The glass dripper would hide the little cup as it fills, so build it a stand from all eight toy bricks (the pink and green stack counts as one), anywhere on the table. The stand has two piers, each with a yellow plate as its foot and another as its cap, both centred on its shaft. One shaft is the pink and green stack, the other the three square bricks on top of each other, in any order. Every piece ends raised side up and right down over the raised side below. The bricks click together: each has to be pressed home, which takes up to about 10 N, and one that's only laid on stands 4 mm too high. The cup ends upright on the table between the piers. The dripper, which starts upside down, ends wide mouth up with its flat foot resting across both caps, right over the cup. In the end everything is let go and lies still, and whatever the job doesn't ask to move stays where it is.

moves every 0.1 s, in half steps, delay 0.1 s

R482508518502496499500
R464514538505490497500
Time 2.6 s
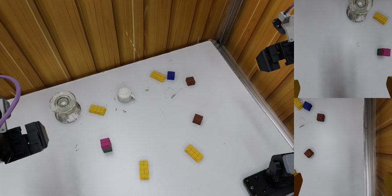C559 R589624351478589541592505539093 L420631292482589543593501537093

R426536562504476495500
R399554581502468494500
R383570587497454489490
R379574588498446487490
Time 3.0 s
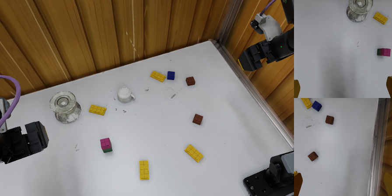C559 R575632360474591533585505553089 L420631292482589543593501537093

R376570589499438487483
R373554593505432491488
R371548592506430493483
R369552587504426495488
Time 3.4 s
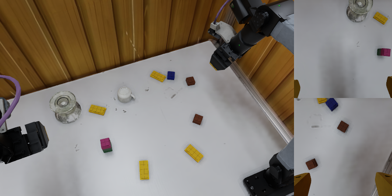C559 R554648376473594519561502579064 L420631292482589543593501537093

R368566581505426497483
R375578572504428499489
R392600556502432499494
R403614549502436499500
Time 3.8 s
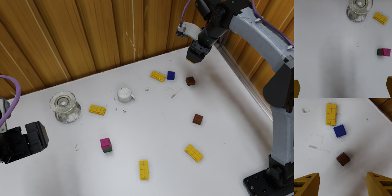C559 R535663390469594512533498595051 L420631292482589543593501537093

R432622526497450497500
R451618513494460498500
R471590500494472500500
R479566500494480500500
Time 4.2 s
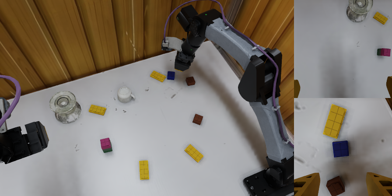C559 R530680392471596504517501599050 L420631292482589543593501537093

R483548495493488502500
R487544494492492500500
R487528494493494502500
R487518494495494503500
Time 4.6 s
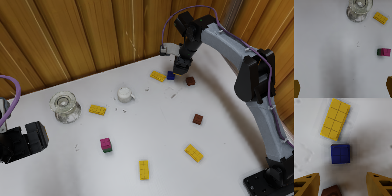C559 R529686393472596501514503599050 L420631292482589543593501537093

R487510494497494503500
R487506494497494503500
R487506494497494503500
R487508494497496503500
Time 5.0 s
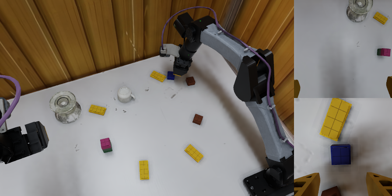C559 R529686393472596501513503599050 L420631292482589543593501537093

R490508493
R492506493
R493504494
R497502497
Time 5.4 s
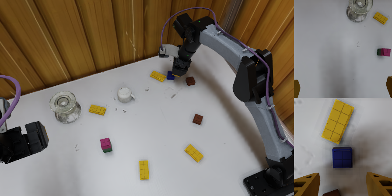C559 R528687392471596500512504599050 L420631292482589543593501537093

hold
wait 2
R497510503502500501500
R491518508
R487528509504500501500
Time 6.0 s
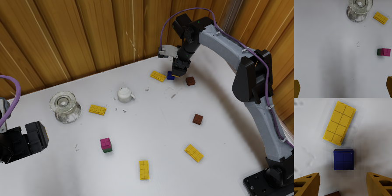C559 R527687392470595500511503599050 L420631292482589543593501537093

R485538508
R488542507
R493550502
R501552498
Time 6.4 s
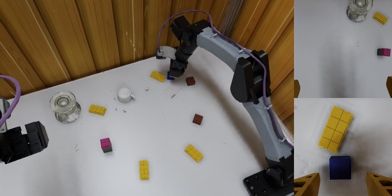C559 R525692393469595501510502599050 L420631292482589543593501537093

R503548497
R503536497499500498500
R503528497
R503522497
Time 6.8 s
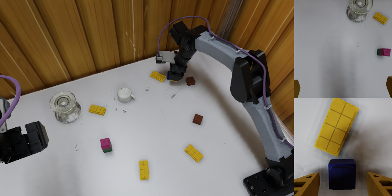C559 R525696393470595501510503599050 L420631292482589543593501537093

R503520497
R504516495
R503514497
R504514495
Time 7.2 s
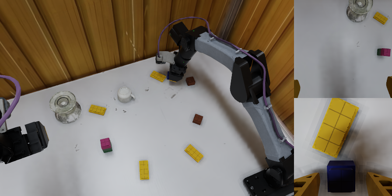C559 R525696393469595501510502599050 L420631292482589543593501537093

R504514495
R504512495
R502506499
hold
